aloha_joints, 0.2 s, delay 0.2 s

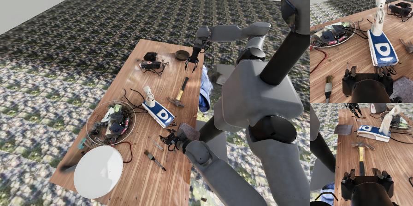R joints -147 19 111 110 38 -4 -78, 279 -340 149, 12 63 -77, 98 -18 1, 55. L joints 149 -5 -94 -136 -77 30 -7, 375 196 87, 54 -41 -74, -61 -79 0, 56. Camera 369 441 824, 13 -52 -84, -97 -25 0
[2.593, -0.080, -1.633, -2.374, -1.352, 0.518, -0.125, 0.64, -2.574, 0.338, 1.932, 1.927, 0.655, -0.073, -1.358, 0.63]

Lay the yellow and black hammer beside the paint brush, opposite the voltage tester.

[2.575, 0.194, -1.650, -2.276, -1.343, 0.521, -0.046, 0.64, -2.574, 0.338, 1.932, 1.927, 0.655, -0.073, -1.358, 0.64]
